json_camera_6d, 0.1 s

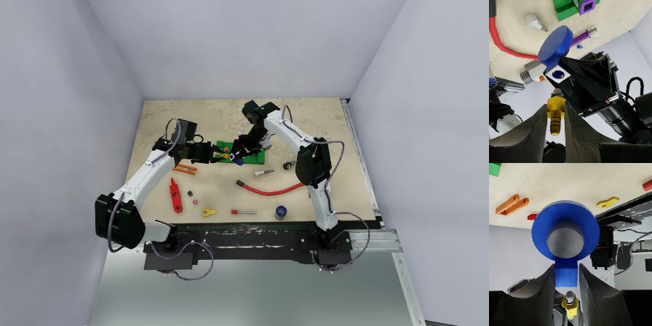R -41 -26 934, -49 64 59, 51 76 -41, 22. L -83 -28 882, 57 7 82, 11 -99 1, 18. Camera 966, -1 -48 -88
{"right": {"position": [-0.041, -0.026, 0.934], "rotation": [0.711, -0.099, 0.696, 0.505, 0.760, -0.408], "gripper": 0.022}, "left": {"position": [-0.083, -0.028, 0.882], "rotation": [-0.818, -0.086, 0.569, 0.109, -0.994, 0.006], "gripper": 0.018}}

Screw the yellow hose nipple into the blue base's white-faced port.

{"right": {"position": [-0.041, -0.026, 0.935], "rotation": [0.711, -0.099, 0.696, 0.505, 0.760, -0.408], "gripper": 0.009}, "left": {"position": [-0.082, -0.028, 0.886], "rotation": [-0.828, -0.072, 0.555, 0.092, -0.996, 0.008], "gripper": 0.005}}
